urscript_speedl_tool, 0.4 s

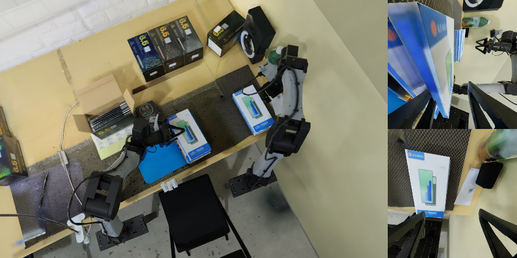R 324 991 411, 1 100 3, 82 -2 58, 98. L -65 1046 248, 90 33 27, 30 -94 16, 54. Camera 1139, -1 97 25, 100 1 0

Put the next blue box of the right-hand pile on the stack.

speedl(in_tool([0.000, 0.000, 0.000, 0.00, 0.00, 0.00]), a=5) # right
rq_move(0) # right
speedl(in_tool([-0.011, 0.019, -0.064, -0.06, -0.03, 0.09]), a=5) # left
rq_move(110) # left
